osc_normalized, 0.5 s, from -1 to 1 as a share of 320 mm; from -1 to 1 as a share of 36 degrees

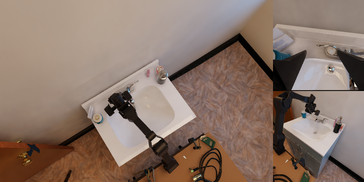R 542 85 81, 63 10 -77, 15 -99 -1, 86. Camera 195 135 1475, 22 -14 -96, -54 -84 0

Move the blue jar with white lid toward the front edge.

[-0.029, 0.003, 0.084, 0.000, -0.003, 0.013, -0.99]
